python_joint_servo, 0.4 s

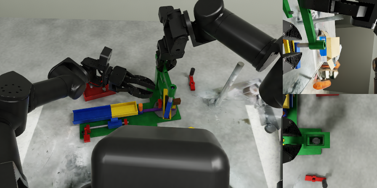R joints -96 -18 89 -59 -153 58 -66, 574 -47 191, 25 7 -96, 21 -98 -1, 16. L joints -78 33 -110 -61 80 -29 -69, 477 3 172, -24 -96 -16, -97 25 0, 26. Camera -20 18 833, 59 2 -81, 4 -100 0
right.servo_j([-1.682, -0.315, 1.555, -1.030, -2.672, 1.021, -1.151])
right.gripper.move(0.016)
left.servo_j([-1.359, 0.582, -1.914, -1.060, 1.404, -0.510, -1.203])
left.gripper.move(0.026)

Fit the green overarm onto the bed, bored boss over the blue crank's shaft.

right.gripper.move(0.001)
left.servo_j([-1.362, 0.589, -1.912, -1.058, 1.406, -0.508, -1.211])
left.gripper.move(0.027)
